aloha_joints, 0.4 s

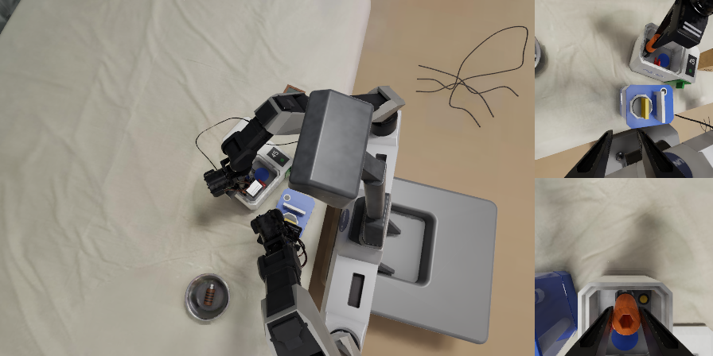R joints 43 139 -121 57 -13 -22, 342 -25 106, 1 1 -100, 90 -43 1, 29. L joints -51 92 -49 23 5 -39, 182 115 189, -1 -26 -97, -17 -95 25, 29. Camera 207 206 1051, 7 -28 -96, -97 -26 0
[-0.892, 1.612, -0.856, 0.409, 0.084, -0.672, 0.30, 0.758, 2.431, -2.108, 0.989, -0.223, -0.383, 0.31]

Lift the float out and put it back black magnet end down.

[-0.892, 1.612, -0.856, 0.409, 0.084, -0.672, 0.29, 0.751, 2.450, -2.084, 0.951, -0.215, -0.390, 0.19]
